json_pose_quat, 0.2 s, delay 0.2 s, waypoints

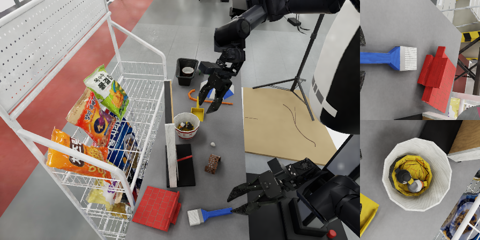R 427 -139 99, 38 20 -90, 58 -81 6, 55. L 311 254 46, 78 25 -58, 30 -95 0, 35. Camera 433 588 763, 9 -69 -71, -99 -13 -1
{"right": {"position": [0.427, -0.139, 0.099], "rotation": [0.038, -0.926, -0.306, -0.216], "gripper": 0.055}, "left": {"position": [0.311, 0.254, 0.046], "rotation": [0.071, -0.878, -0.136, -0.453], "gripper": 0.035}}

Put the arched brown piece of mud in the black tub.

{"right": {"position": [0.411, -0.087, 0.100], "rotation": [0.070, -0.898, -0.376, -0.216], "gripper": 0.054}, "left": {"rotation": [0.071, -0.878, -0.137, -0.452], "gripper": 0.034}}
